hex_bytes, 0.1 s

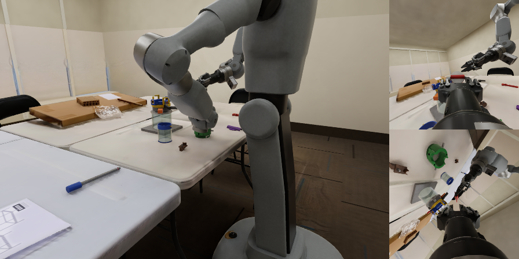R -27 154 1197, -82 24 -52, 21 -72 -67, 24. L -50 180 1151, -27 -12 96, 95 16 28, 56. Camera 371, 0 29 96, 100 0 0

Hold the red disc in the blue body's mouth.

81180A7FA7F781E7A9C2E800800800800800800D8B
